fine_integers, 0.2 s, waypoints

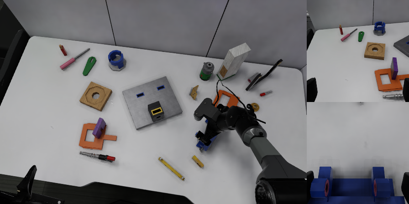R 373 -196 57, 15 23 -96, 87 -49 2, 100. L 115 311 276, 89 2 -46, -2 -100 -7, 100. Camera 101 -46 870, 38 6 -92, 16 -99 0
37332,-19606,5705,-25816,-15123,-3799,9980,11459,31110,27613,-26356,861,-16073,9980

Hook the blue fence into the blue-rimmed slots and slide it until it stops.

36768,-19476,4873,-25786,-15106,-3583,9980,11460,31109,27615,-26356,860,-16074,9980
